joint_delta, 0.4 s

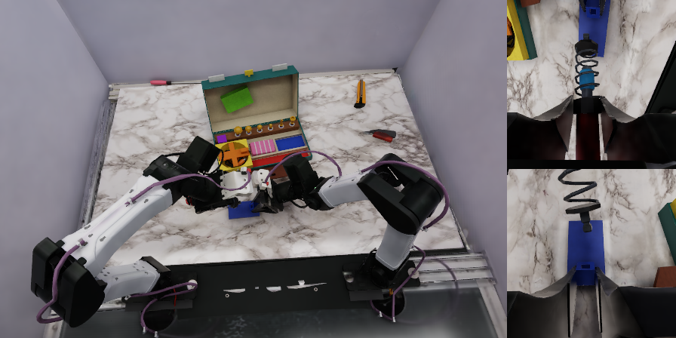R joints 41 103 38 28 -45 -30, 218 29 29, -5 91 -42, 100 6 1, 22. L joints -36 71 57 -54 14 45, 199 144 128, 15 -40 -90, -99 -13 -11, 33. Camera -127 40 890, 48 -1 -88, -5 -100 -2

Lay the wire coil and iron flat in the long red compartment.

R498494500479504497478 L500499501497495500467
